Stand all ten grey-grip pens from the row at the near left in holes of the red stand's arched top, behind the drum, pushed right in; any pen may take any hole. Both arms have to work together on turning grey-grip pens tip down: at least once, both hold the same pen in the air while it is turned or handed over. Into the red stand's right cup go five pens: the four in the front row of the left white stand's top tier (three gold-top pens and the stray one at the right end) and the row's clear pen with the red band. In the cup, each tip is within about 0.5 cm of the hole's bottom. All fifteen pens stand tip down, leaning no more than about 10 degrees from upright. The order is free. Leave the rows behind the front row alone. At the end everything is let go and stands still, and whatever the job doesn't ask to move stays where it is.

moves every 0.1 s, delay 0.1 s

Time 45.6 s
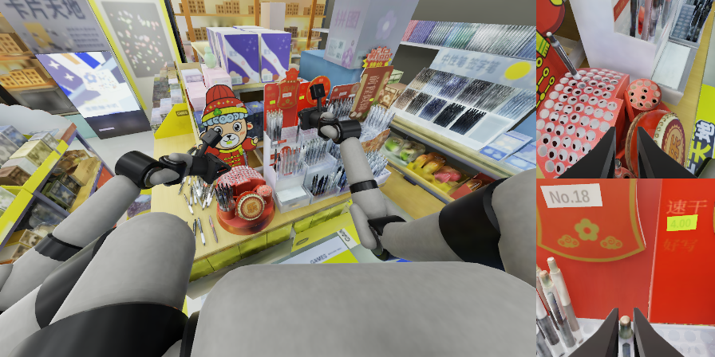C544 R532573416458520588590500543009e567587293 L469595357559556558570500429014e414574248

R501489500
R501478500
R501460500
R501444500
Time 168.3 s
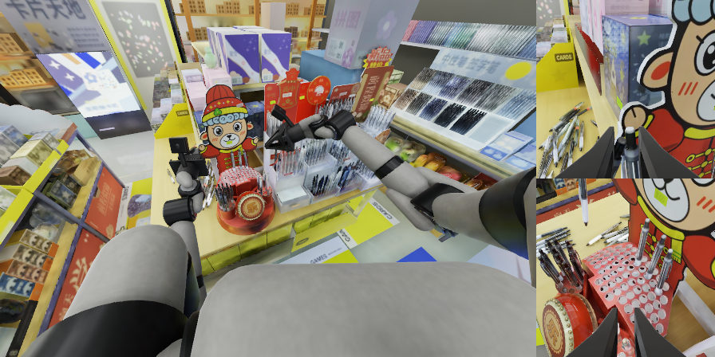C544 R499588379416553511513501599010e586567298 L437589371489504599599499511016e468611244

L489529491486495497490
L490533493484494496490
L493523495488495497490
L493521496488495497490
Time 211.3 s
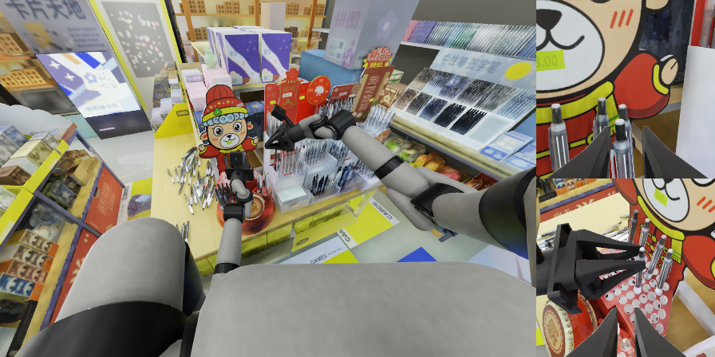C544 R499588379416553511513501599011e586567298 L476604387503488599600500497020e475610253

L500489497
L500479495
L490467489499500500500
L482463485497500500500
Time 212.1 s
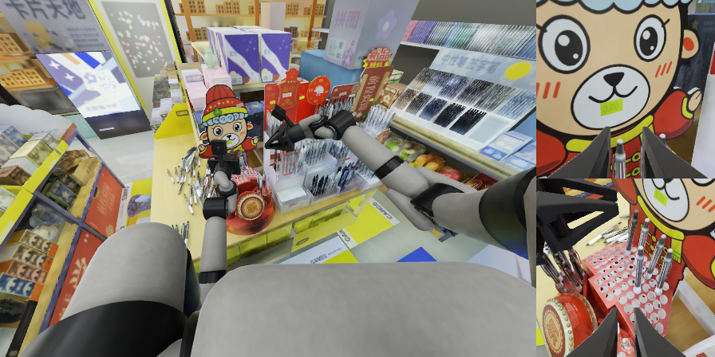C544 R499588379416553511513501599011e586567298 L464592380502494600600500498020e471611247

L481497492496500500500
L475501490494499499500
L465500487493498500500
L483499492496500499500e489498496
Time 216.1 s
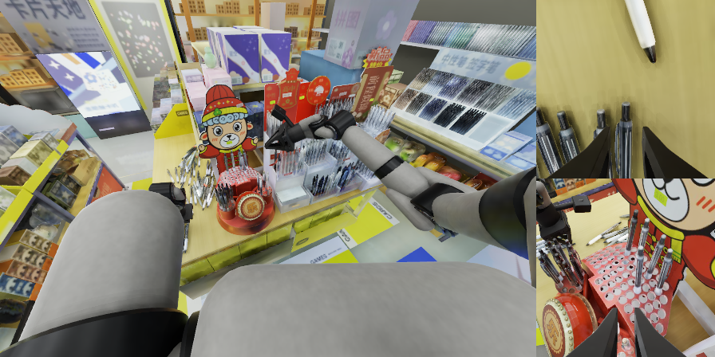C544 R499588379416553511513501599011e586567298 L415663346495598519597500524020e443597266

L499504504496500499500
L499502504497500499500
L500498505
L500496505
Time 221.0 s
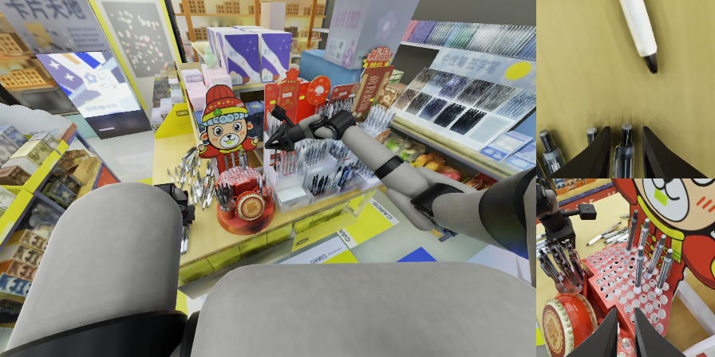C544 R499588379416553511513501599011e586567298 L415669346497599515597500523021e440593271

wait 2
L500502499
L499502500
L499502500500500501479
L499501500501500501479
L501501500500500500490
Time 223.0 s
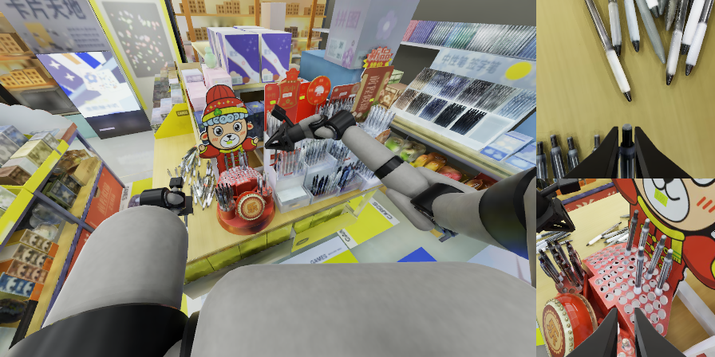C544 R499588379416553511513501599011e586567298 L418646353488585551598502520010e443601252

L513459515520502502490
L513460513519503502490
L514458513520503502490
L514458512520503502490e514507486
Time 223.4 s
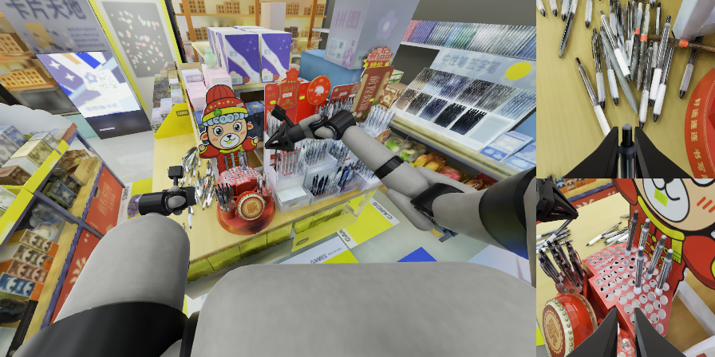C544 R499588379416553511513501599011e586567298 L422631360487567573599501517010e446604246

L515459511520503501490e515507488
L513459511520503501490
L513459510519504501490
L513459509519504502490
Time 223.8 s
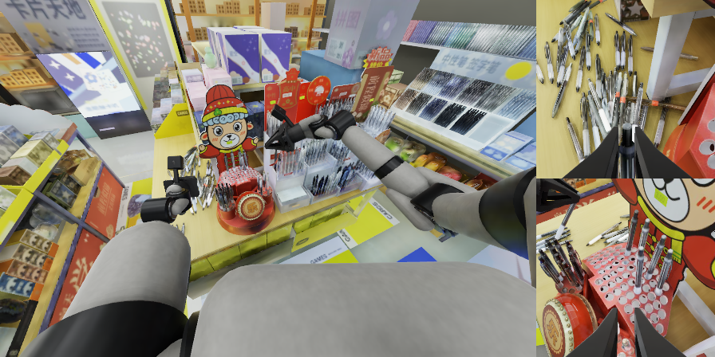C544 R499588379416553511513501599011e586567298 L428615364489544589599499512010e450606241

L514458508520504502490
L515459508520505501490
L516460508520505501490
L520459509519504501490
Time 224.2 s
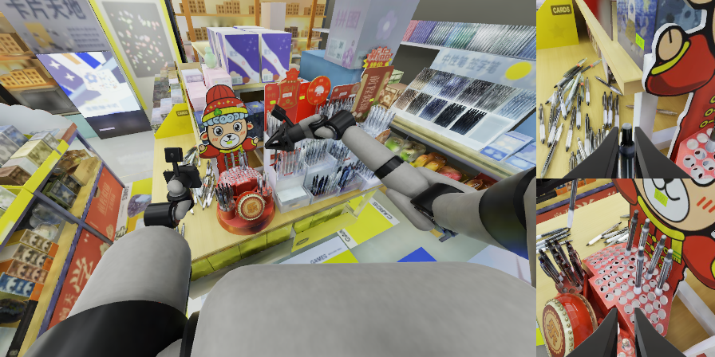C544 R499588379416553511513501599011e586567298 L433599368493517598600499507010e452607238

L527458510519505501490
L532467510514503501490e499499508
L533476510509501501490e499499510
L533482510506501501490
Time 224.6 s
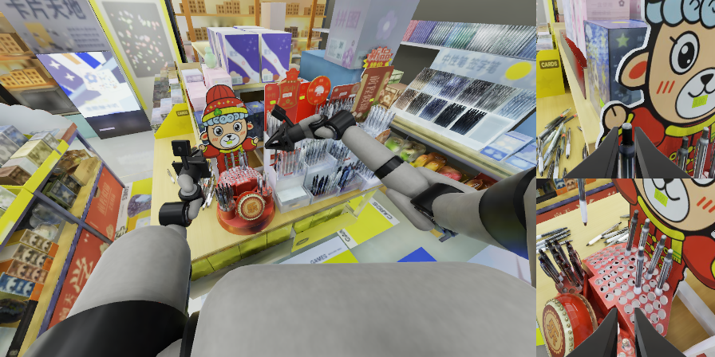C544 R499588379416553511513501599011e586567298 L444587372498496600600499502010e454608240

L520486507504501501490
L520488508503500501490
L526490511
L536490514502500500490e520503519
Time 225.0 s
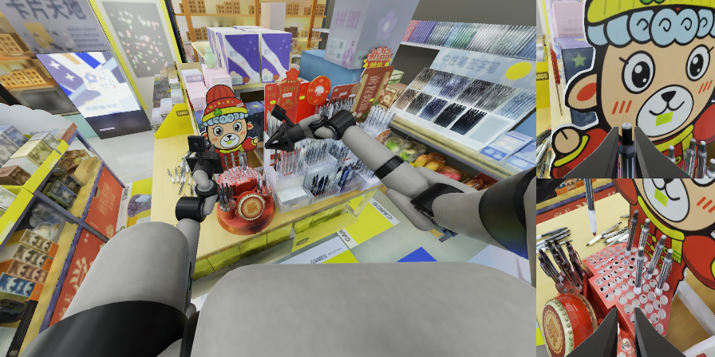C544 R499588379416553511513501599011e586567298 L455584375499492600600501501010e455608243

L519490510e521504513
L516496512
L517500514
L521500514
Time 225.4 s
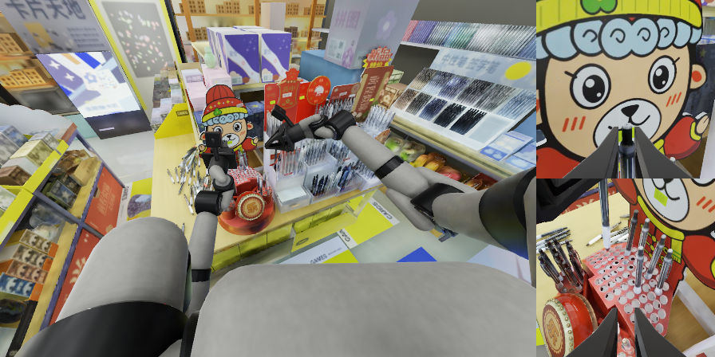C544 R499588379416553511513501599011e586567298 L464584379499491600600501501010e461609248

L513496512e521501511
L510495510e524502509
L507500506
L503504502
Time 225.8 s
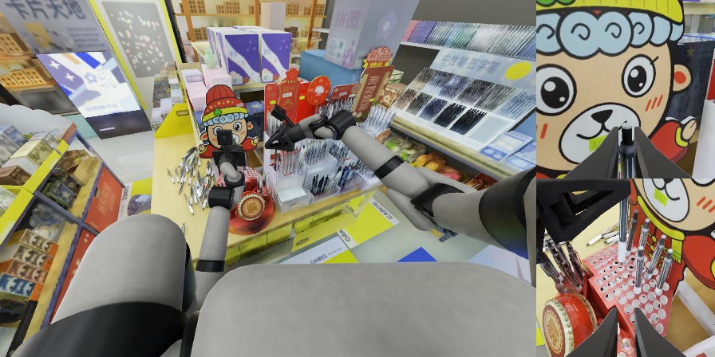C544 R499588379416553511513501599011e586567298 L470584384498491600600501502010e467609253

L500506501
L500506501e512501498
L500505501e515501498
L499505501
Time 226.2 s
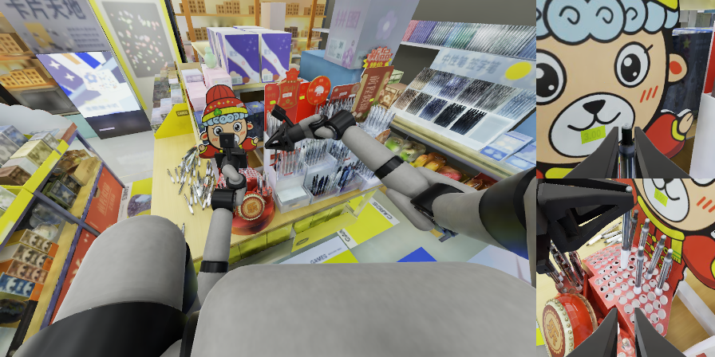C544 R499588379416553511513501599011e586567298 L471587384499491600600501502010e469610252

L499504501
hold
L499498501
L499497501
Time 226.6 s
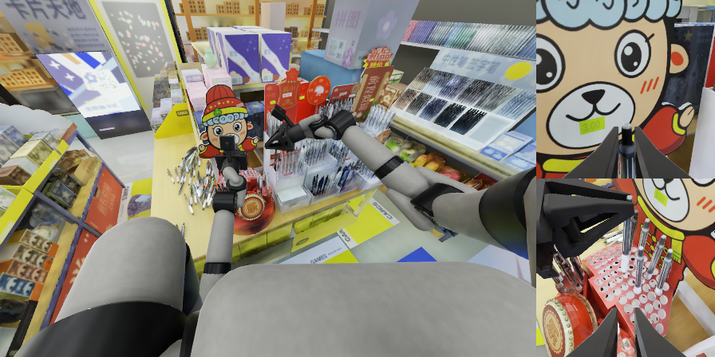C544 R499588379416553511513501599011e586567298 L471589384498491600600500502010e471610252

L499497501
L499497501
L499498500
L500498500
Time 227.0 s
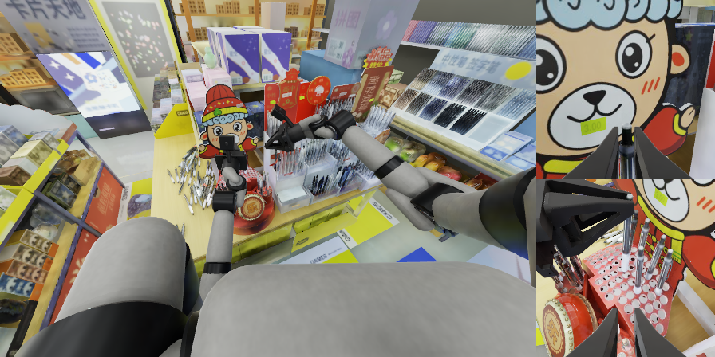C544 R499588379416553511513501599011e586567298 L470589384498491600600501502010e471610252

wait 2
L499502502
L498504504
L498505503
L499503501
L500504500e508500499
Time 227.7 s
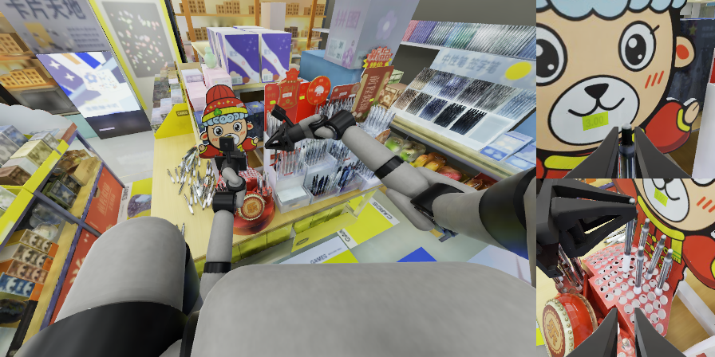C544 R499588379416553511513501599011e586567298 L470591385498491600600501502010e471610252

L499506500e509500498
L499508500
L499510499
L500507499
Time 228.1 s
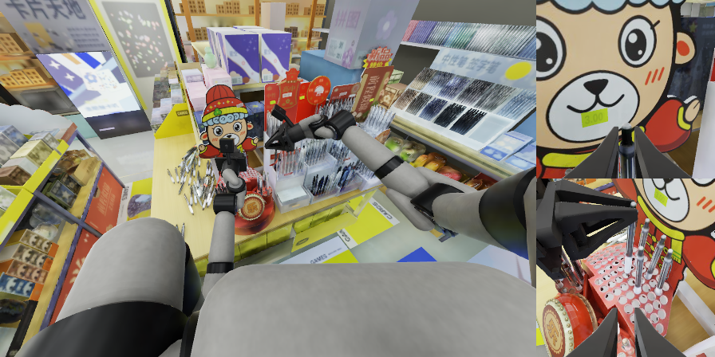C544 R499588379416553511513501599011e586567298 L470592385499490599600501501010e473610252

L500507499
L499507499
L499507499
L500508499
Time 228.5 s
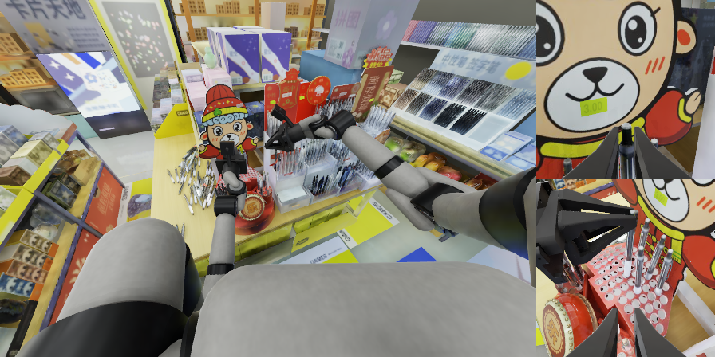C544 R499588379416553511513501599011e586567298 L470595385499490599600501502010e474610251

L500508500
L500508500
L500507499e506500498
L500507499e507500498
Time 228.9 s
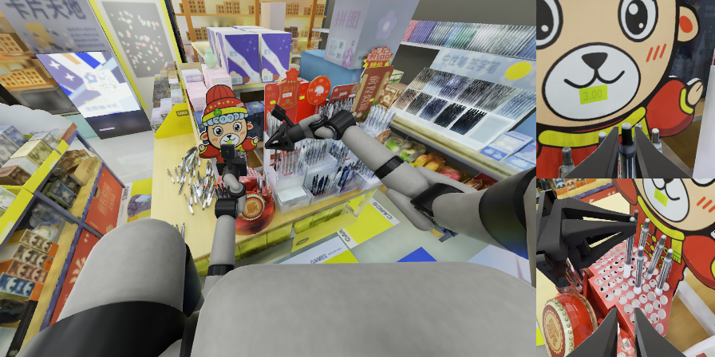C544 R499588379416553511513501599011e586567298 L470597385499490600600501502010e474611251

L500508499
L500509499
L500508499
L500507499
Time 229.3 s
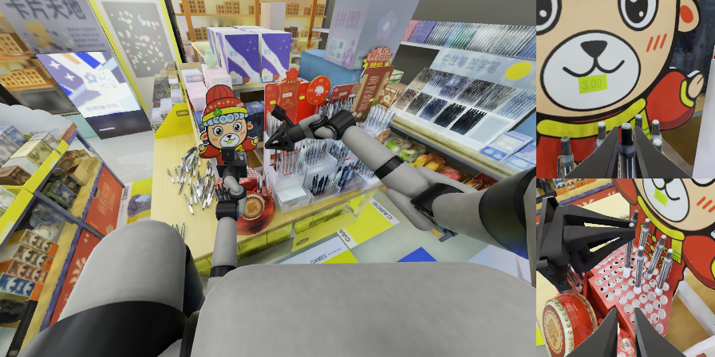C544 R499588379416553511513501599011e586567298 L470599385498490599600501502010e475611251

L500507499
L500507499
L500507500
L499507499
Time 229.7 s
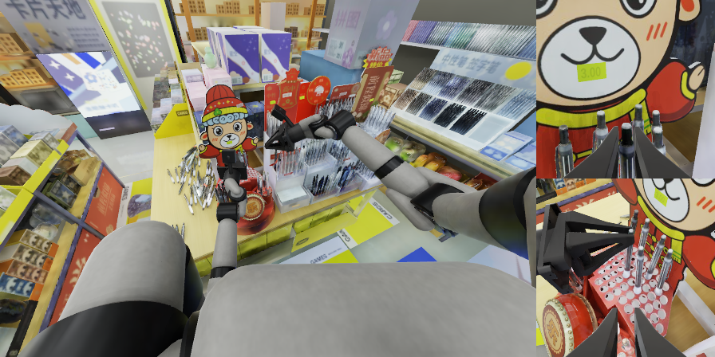C544 R499588379416553511513501599011e586567298 L470602385498490599600501502010e475611250

L499507499
L500507499
L500510499
L500513499
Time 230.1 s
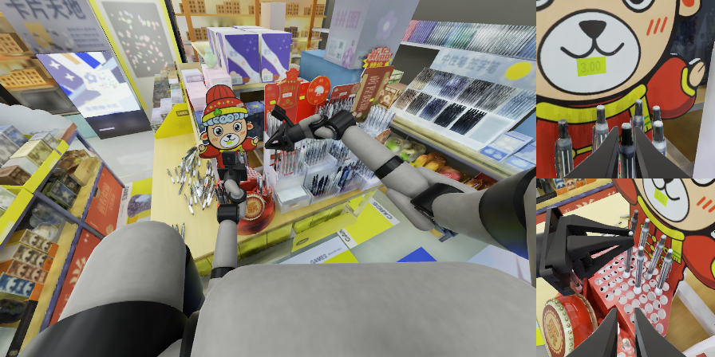C544 R499588379416553511513501599011e586567298 L470603385499489599600501502010e476611250

L500513499
L500500500500500500491
hold
hold
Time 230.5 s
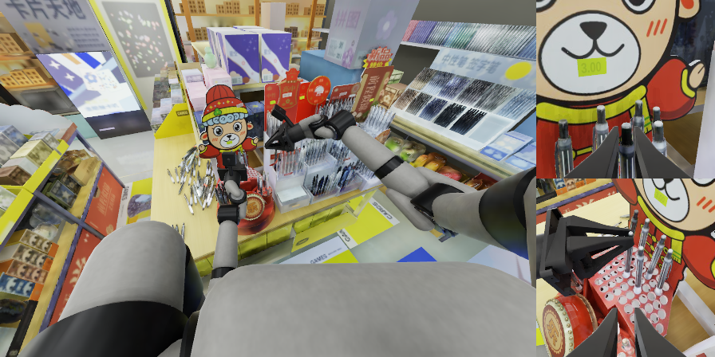C544 R499588379416553511513501599011e586567298 L470603385498487599600501502010e476611250

hold
L500501500500500500514
L500501500500500500510
L500501500500500500508
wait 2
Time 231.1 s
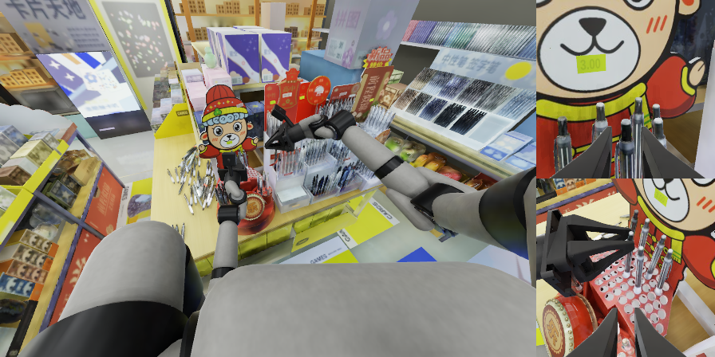C544 R499588379416553511513501599011e586567298 L470603385498488599600501502018e476611250

hold
L500489497
L500479494
L489468489498500500500
L480466485495500500500
L469478484493500499500
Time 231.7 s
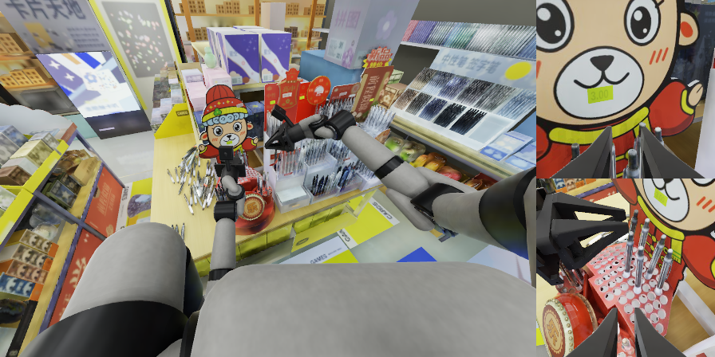C544 R499588379416553511513501599011e586567298 L467594382498489599600501502018e475611249

L468492486492500499500
L467501487491500499500
L480500491494500499500
L480504492494498499500
